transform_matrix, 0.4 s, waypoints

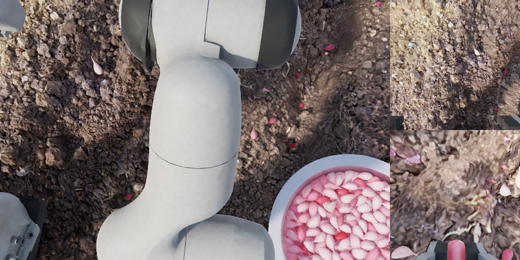R 487 -229 67, 3 -2 -100, 61 -79 4, 14. L 326 205 419, -2 0 -100, -1 -100 0, 78. Camera -9 -225 1161, 26 3 -96, 13 -99 0
right matrix: 0.793 0.609 0.030 0.487 0.609 -0.793 -0.022 -0.229 0.010 0.035 -0.999 0.067; gripper: 0.014
left matrix: 1.000 -0.009 -0.018 0.326 -0.009 -1.000 -0.005 0.205 -0.018 0.005 -1.000 0.419; gripper: 0.078

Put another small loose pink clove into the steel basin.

right matrix: 0.986 0.168 0.002 0.373 0.168 -0.986 0.000 -0.322 0.002 0.000 -1.000 0.175; gripper: 0.009
